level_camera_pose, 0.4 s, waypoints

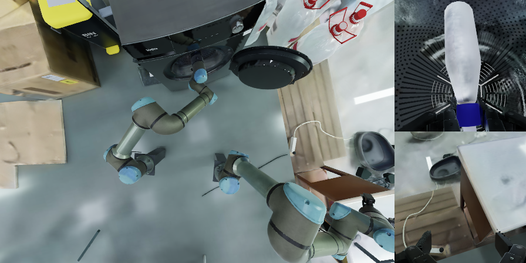R 862 774 -447, 58 82 -2, -4 0 -100, 87. L -85 947 545, -21 31 93, -98 0 -22, 31. Camera 1426, -5 100 -7, 100 5 0
R716693138558582498496500400087 L479737386479531593402500478031

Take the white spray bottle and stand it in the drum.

R724695106553584488478500402087 L475745398479537590403500477000
